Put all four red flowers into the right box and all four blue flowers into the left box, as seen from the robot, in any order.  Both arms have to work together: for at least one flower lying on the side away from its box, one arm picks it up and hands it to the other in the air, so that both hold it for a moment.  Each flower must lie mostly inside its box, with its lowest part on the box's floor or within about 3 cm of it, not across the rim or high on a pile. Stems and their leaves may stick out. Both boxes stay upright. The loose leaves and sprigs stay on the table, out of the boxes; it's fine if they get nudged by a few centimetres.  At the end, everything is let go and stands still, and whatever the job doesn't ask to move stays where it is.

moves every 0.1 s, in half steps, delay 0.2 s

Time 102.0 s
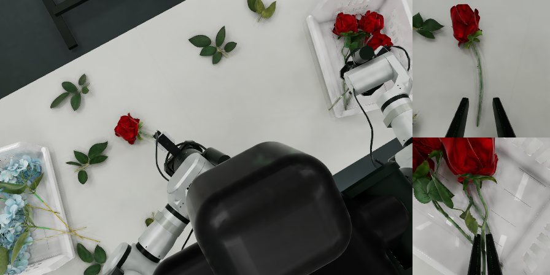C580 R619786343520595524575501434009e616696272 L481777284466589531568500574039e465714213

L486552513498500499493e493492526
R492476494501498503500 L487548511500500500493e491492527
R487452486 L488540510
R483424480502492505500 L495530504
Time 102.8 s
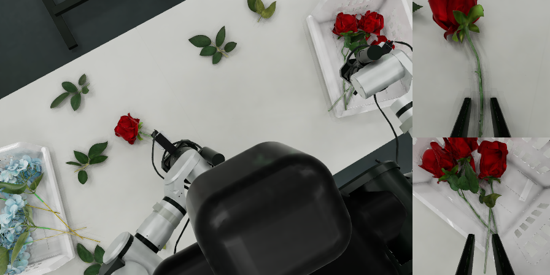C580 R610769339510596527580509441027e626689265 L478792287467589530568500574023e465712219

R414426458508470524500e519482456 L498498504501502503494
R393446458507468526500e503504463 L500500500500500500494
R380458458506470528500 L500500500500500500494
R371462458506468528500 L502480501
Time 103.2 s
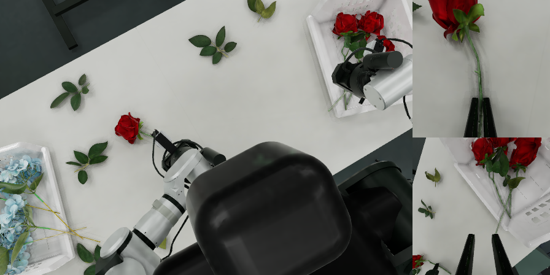C580 R593751331486594532588527461027e633682257 L478793287467589530567500574006e463712221

R370464460507468526500 L500462500e472492506
R369464461506468528500 L500432500e461488505
R365464461506468528500e471540508 L500408504
R365468461507468526500e462548512 L507392508510506489494
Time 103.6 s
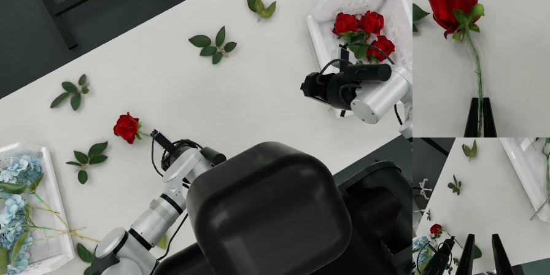C580 R566743322460587529587546483027e631685255 L478787286466589530567501574006e460711220

R363468460508468529500 L507386508516510481494
R363472460508468529500 L506398505528516472494
R361476459508468529500 L513410509537522463494
R361478459508468529507 L513422505542526454494
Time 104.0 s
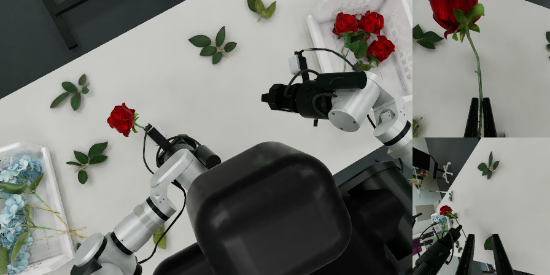C580 R539737314438576521578562506027e624693258 L479765288477589540571487569006e449708216

R363480460506468528507 L514424507547528448494
R366480462504470527506e418550527 L507430504545526451494e438458398
R370478464506470528500e413546525 L507434504545526453494e455458418
R390480468503476524500 L505448503535520462494
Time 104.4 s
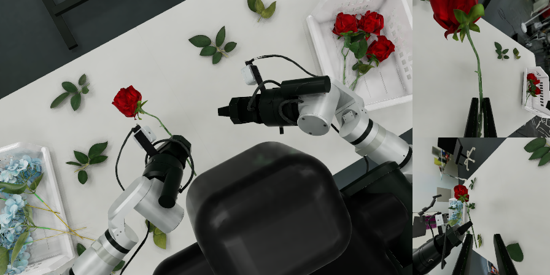C580 R510733305421561507560576526034e612702264 L483747291517571568570443543006e432701199

R412484474502480517500 L502460501526516471494
R450492488503490508500 L502480501513510484494
R483496498
hold
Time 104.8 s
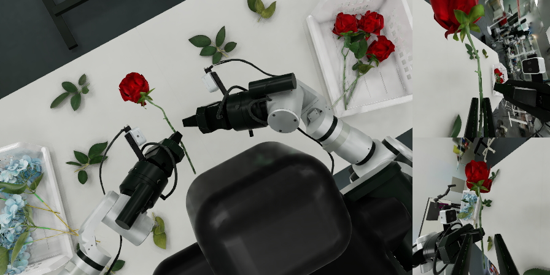C580 R490729299413548495543582537036e599709268 L484736291543545578556419516006e425694189

hold
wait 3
R482510500
R463520497
R450524492
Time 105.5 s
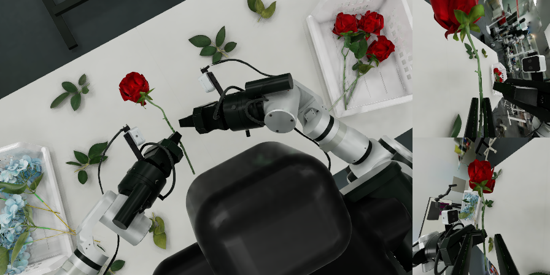C580 R489730299412548495543582537036e597709269 L484737291544545578556419516006e424693189

R446526495497498501500
R455520495
R465514498
R483506498502500501464
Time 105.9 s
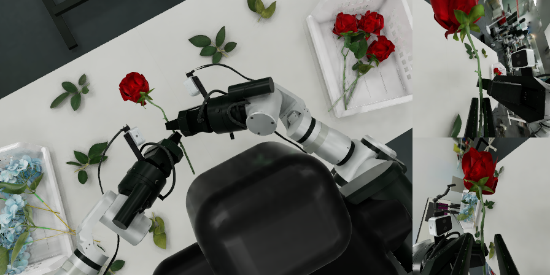C580 R479735298413548494543583536036e589711269 L484737291544545578556419516005e424693190

R494500499502500501464
R500500500500498500479
R501500498500498500494
R498498499500500500494
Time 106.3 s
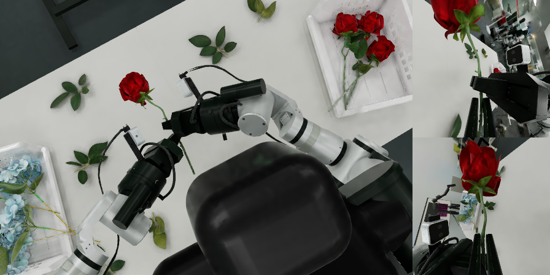C580 R476736298412548494543583536007e586712270 L484737291544545578556419516006e424693190

R500500500500500500494
hold
hold
hold
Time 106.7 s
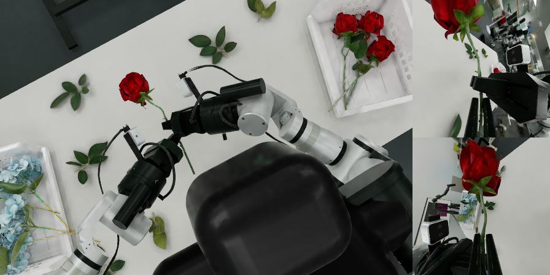C580 R476737298413548494543583537007e586712270 L484737291544545578556419516006e424693190

hold
L500500500500500500530
L500500500500500500530
L500500500500500500522
hold
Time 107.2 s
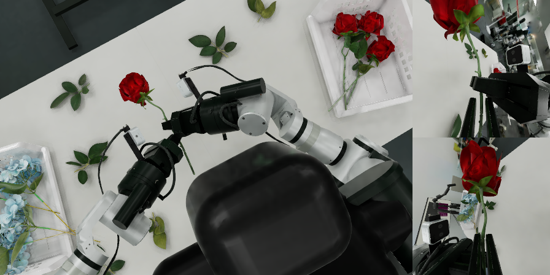C580 R476736298412548494543583536007e586712270 L484737291544545578556418516022e424693190

hold
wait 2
R523500512 L488490480
R543500525 L475480462
R575506539499510493494 L454478449494498508500
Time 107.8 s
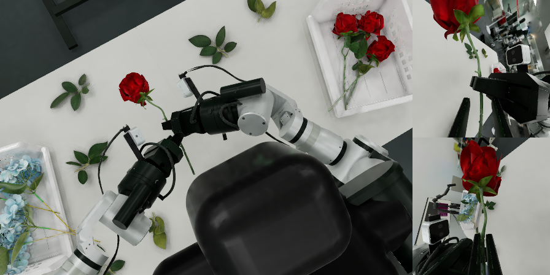C580 R477736298412548493542583537007e587712270 L484736291544545578556419516035e423692188

R593508542497518489494 L440480442491496513500
R614516541492528480494 L424486442487496520511
R626520539489536474494 L414494444483494527511
R634522538490544472494e560486441 L409496450482494531513e477422466
